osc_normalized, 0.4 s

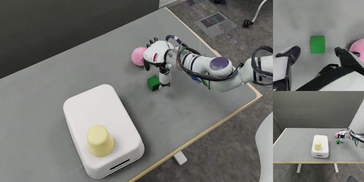R 389 -196 63, 0 0 -100, 93 -36 0, 75, tips 33 19 151, 35 121 157, 9 71 89, -3 72 83, -28 76 80. Camera 142 237 751, 32 -42 -85, -79 -61 0

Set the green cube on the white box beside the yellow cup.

[-0.001, -0.004, -0.183, 0.003, 0.005, 0.011, -0.49, 0.000, 0.000, 0.000, 0.000, 0.000, 0.000, 0.000, 0.000, 0.000, 0.000, 0.000, 0.000, 0.000, 0.000, 0.000]
